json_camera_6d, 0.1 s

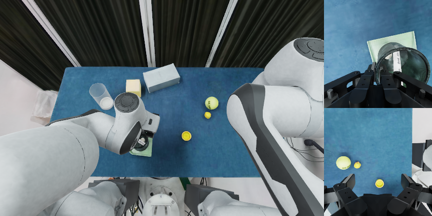R 272 31 592, 3 41 91, -8 91 -40, 85. L -96 103 787, 1 37 93, -25 90 -35, 5. Camera 856, 0 -37 -93
{"right": {"position": [0.272, 0.031, 0.592], "rotation": [0.997, 0.057, -0.057, -0.075, 0.912, -0.402], "gripper": 0.085}, "left": {"position": [-0.096, 0.103, 0.787], "rotation": [0.967, 0.234, -0.098, -0.254, 0.900, -0.354], "gripper": 0.005}}

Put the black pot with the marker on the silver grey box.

{"right": {"position": [0.272, 0.031, 0.592], "rotation": [0.997, 0.057, -0.057, -0.075, 0.912, -0.402], "gripper": 0.085}, "left": {"position": [-0.094, 0.103, 0.780], "rotation": [0.967, 0.236, -0.092, -0.253, 0.899, -0.356], "gripper": 0.000}}
